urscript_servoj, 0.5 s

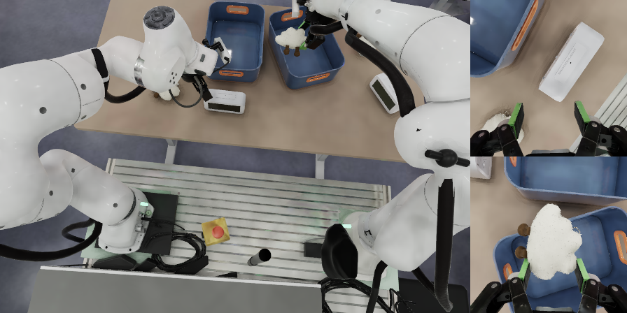R joints 55 10 -37 -112 31 125 -91, 562 -127 154, 3 35 -94, 99 8 7, 61. L joints -24 -21 -6 -152 -12 140 37, 372 173 105, 11 -18 -98, -83 -56 1, 69. Camera -145 28 987, 32 2 -95, 10 -99 1
servoj([0.9562, 0.1828, -0.6417, -1.9605, 0.5332, 2.1844, -1.5855]) # right
rq_move(64) # right
servoj([-0.4245, -0.3686, -0.1069, -2.6559, -0.2142, 2.4502, 0.6433]) # left
rq_move(39) # left

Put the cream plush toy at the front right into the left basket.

servoj([0.9741, 0.4748, -0.5502, -1.6353, 0.5291, 2.2325, -1.1012]) # right
rq_move(191) # right
servoj([-0.2819, -0.4339, -0.2269, -2.7338, -0.1574, 2.5014, 0.1472]) # left
rq_move(1) # left
